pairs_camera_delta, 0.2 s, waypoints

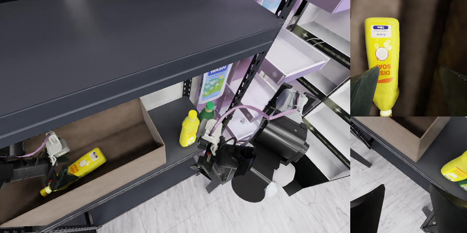R 65 119 493, -80 -1 60, 40 -76 51, 64. L -387 191 613, 55 5 84, 64 61 -46, 86. Camera 800, 0 -55 -84

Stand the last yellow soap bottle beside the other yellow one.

R: position x=+2 y=+2 z=+2 rotation rx=+1.2 ry=+1.2 rz=-2.0 grip=+1 | L: position x=-28 y=+3 z=+14 rotation rx=-0.9 ry=-4.2 rz=+3.2 grip=+1
